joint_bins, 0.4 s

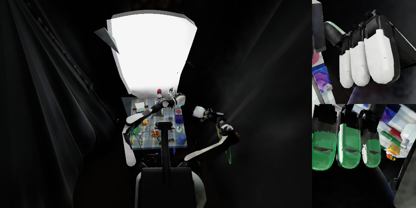R joints -59 -46 87 -49 61 -29, 447 -344 76, -19 23 -96, -63 -78 -6, 39, tips 49 109 69, 59 52 81, 27 85 -5, 45 78 -12, 57 80 -32. L joints 6 -108 99 130 -19 3, 593 -153 184, 46 2 -89, 5 -100 1, 12, tips 38 -92 71, 40 -57 76, 18 -76 6, 34 -76 -8, 48 -75 -21. Camera -171 38 1256, 55 -1 -84, -1 -100 0

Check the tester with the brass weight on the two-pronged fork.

118 147 106 116 153 113 98 128 128 128 128 128 128 128 128 128 128 128 128 128 128 128 127 163 77 82 130 188 0 128 128 128 128 128 128 128 128 128 128 128 128 128 128 128
